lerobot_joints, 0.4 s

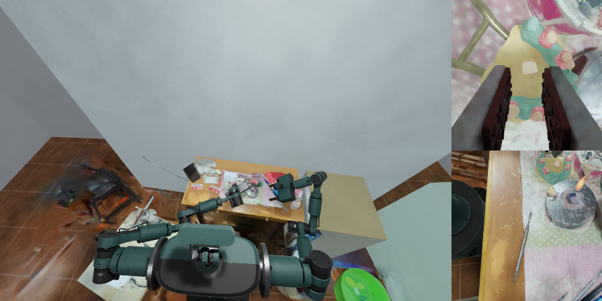R joints 145 -79 89 82 -121 122 -53, 411 -310 195, 6 64 -77, 99 -11 -1, 81. L joints -120 -136 148 -44 13 79 -101, 473 -127 56, 40 -18 -90, 44 -82 36, 15. Camera -73 -63 1177, 63 4 -78, 6 -100 0
{"right_j1.pos": 144.9, "right_j2.pos": -79.0, "right_j3.pos": 89.1, "right_j4.pos": 81.7, "right_j5.pos": -121.3, "right_j6.pos": 121.5, "right_j7.pos": -52.7, "right_grip.pos": 94, "left_j1.pos": -120.3, "left_j2.pos": -136.0, "left_j3.pos": 148.0, "left_j4.pos": -44.5, "left_j5.pos": 12.7, "left_j6.pos": 78.8, "left_j7.pos": -100.6, "left_grip.pos": 17}

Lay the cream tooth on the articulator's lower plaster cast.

{"right_j1.pos": 144.9, "right_j2.pos": -79.0, "right_j3.pos": 89.1, "right_j4.pos": 81.7, "right_j5.pos": -121.3, "right_j6.pos": 121.5, "right_j7.pos": -52.7, "right_grip.pos": 92, "left_j1.pos": -120.1, "left_j2.pos": -136.0, "left_j3.pos": 148.6, "left_j4.pos": -49.1, "left_j5.pos": 12.4, "left_j6.pos": 83.5, "left_j7.pos": -99.6, "left_grip.pos": 16}
